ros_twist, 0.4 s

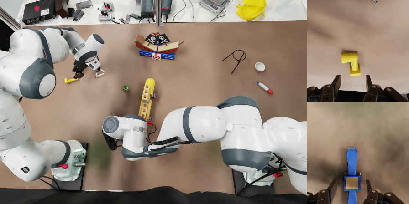R 105 187 22, 0 -1 -100, 87 50 -1, 55. L 498 571 74, -23 70 -67, -95 -31 0, 50. Camera 10 0 946, 31 4 -95, 1 -100 -4

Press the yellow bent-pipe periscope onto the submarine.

right_twist: {linear: {x: -0.001, y: 0.001, z: 0.000}, angular: {x: 0.00, y: -0.01, z: 0.00}}
right_gripper: {position: 0.000}
left_twist: {linear: {x: 0.000, y: 0.000, z: 0.000}, angular: {x: 0.00, y: 0.00, z: 0.00}}
left_gripper: {position: 0.050}
